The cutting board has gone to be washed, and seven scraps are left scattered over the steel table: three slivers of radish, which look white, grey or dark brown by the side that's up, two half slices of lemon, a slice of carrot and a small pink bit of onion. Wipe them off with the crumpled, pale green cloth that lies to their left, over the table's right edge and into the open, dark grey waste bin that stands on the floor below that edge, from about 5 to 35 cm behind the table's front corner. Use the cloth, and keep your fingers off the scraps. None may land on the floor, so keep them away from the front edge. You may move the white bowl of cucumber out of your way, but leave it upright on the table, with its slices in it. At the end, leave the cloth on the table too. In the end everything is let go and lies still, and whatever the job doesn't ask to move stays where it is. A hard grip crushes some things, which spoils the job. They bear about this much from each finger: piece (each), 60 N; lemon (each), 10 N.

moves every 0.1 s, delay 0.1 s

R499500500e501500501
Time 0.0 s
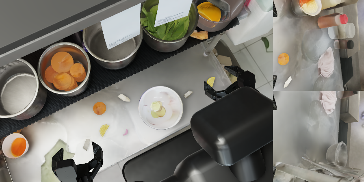C577 R569779336450554568581501558095e645712224 L451754269485561578598497521095e517711158

R495500499499500502500e503502504
R488499498497500505500e506503509
R483499497496499507500e508505513
R480500495494499508500e511506517
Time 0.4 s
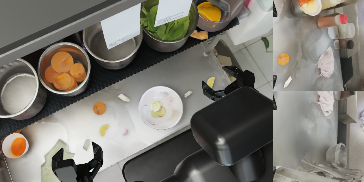C577 R566778335448553567581507558095e646713226 L451754269485561578598497521095e517711158

R478501493493499509500e513506521
R476501491491499509500e514507525
R476503489490498508500e515507528
R477504487489498508500e515506531
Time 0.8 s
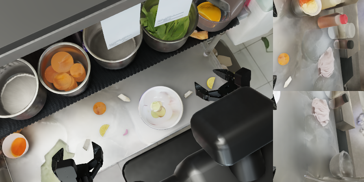C577 R557778333440552561579525556095e652715234 L451754269485561578598497521095e517711158

R479507484487498507500e515505533
R482509482486497505500e514504535
R485510481485497503500e513503536
R489511480484497502500e512501536
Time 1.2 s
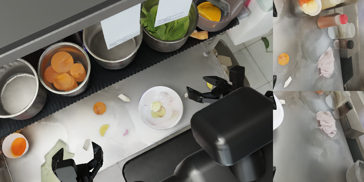C577 R549781326434557549574544550095e658717247 L451754269485561578598497521095e517711158

R493512479485497500500e511499535
R498514479486497498500e510497534
R500513479486497497500e509496532
R504512482487497496500e507495530
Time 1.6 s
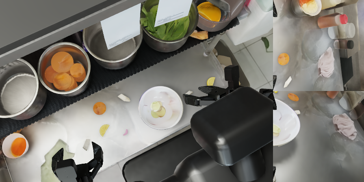C577 R546786317432566532573556540095e663716260 L451754269485561578598497521095e517711158

R505510483488497496500e506495526
R507510486490498496500e505494522
R507508489493498496500e504495518
R506506492495499497500e503496513
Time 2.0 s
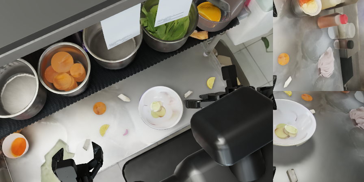C577 R548790310434573519574559532095e666714269 L451754269485561578598497521095e517711158

R504503495497499498500e502497508
R502502498e501499504
hold
hold
